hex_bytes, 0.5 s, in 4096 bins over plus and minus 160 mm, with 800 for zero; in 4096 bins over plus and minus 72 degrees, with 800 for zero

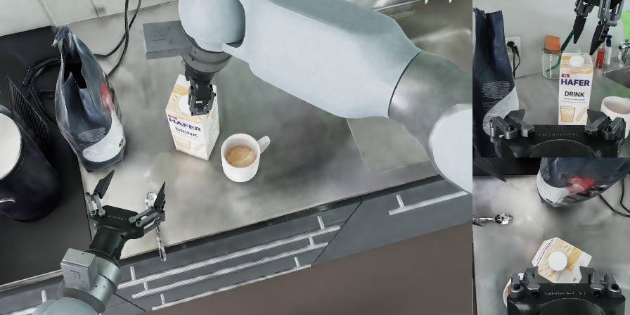R -79 768 432, -20 97 14, -17 -18 97, 63. L -173 833 305, 22 33 92, 97 0 -23, 94. Camera 1002, 0 93 38, 100 0 0

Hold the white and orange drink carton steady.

81E7E07D98137307037AF8A19349B97BA7F98111FF
